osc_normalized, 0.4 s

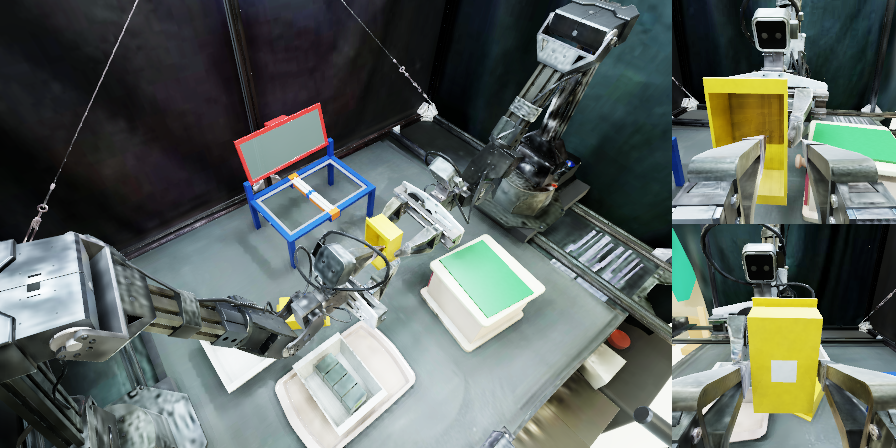R 15 -34 182, 0 100 -1, 100 0 0, 54. L -11 -3 179, 8 -100 0, -100 -8 2, 27. Camera -246 265 681, 53 -38 -76, -59 -81 0

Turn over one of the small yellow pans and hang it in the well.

[0.000, 0.000, 0.000, 0.000, 0.000, 0.000, 0.58, -0.002, 0.001, -0.007, 0.000, 0.000, 0.000, 1.00]
